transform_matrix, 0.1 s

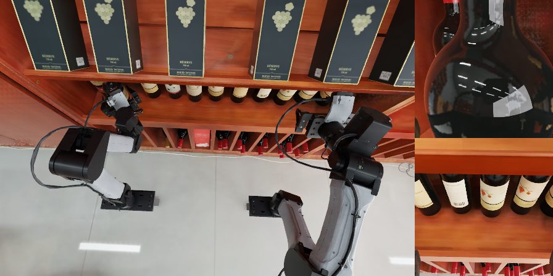R 277 -338 305, 84 3 -55, 3 -100 -1, 98. L 402 366 156, 82 57 -1, 57 -82 1, 97. Camera -10 -14 837, 33 0 -94, 5 -100 1
right matrix: 0.547 0.029 0.837 0.277 0.007 -1.000 0.030 -0.338 0.837 -0.011 -0.547 0.305; gripper: 0.098
left matrix: 0.002 0.573 0.819 0.402 0.010 -0.819 0.573 0.366 1.000 0.007 -0.008 0.156; gripper: 0.097

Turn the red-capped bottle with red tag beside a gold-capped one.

right matrix: 0.546 0.030 0.837 0.277 0.008 -1.000 0.030 -0.338 0.838 -0.010 -0.546 0.305
left matrix: 0.001 0.599 0.801 0.416 0.001 -0.801 0.599 0.370 1.000 0.001 -0.002 0.159; gripper: 0.098
